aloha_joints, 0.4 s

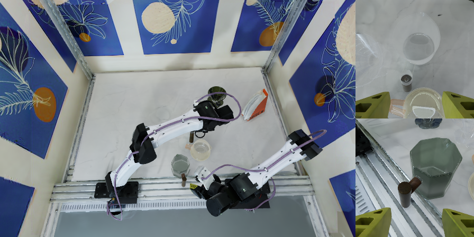R joints 120 55 28 -32 48 55, 9 -61 127, 48 66 -58, 78 -62 -5, 47. L joints -67 130 131 -85 -29 -69, 252 -86 176, 48 11 -87, 10 -99 -7, 48. Camera -187 -2 971, 51 1 -86, -2 -100 -3
[-1.174, 2.264, 2.293, -1.491, -0.503, -1.213, 0.52, 2.089, 0.963, 0.488, -0.564, 0.846, 0.965, 0.50]

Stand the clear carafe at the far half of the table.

[-1.153, 2.160, 1.951, -1.300, -0.528, -1.188, 0.50, 2.091, 0.963, 0.484, -0.563, 0.851, 0.965, 0.50]
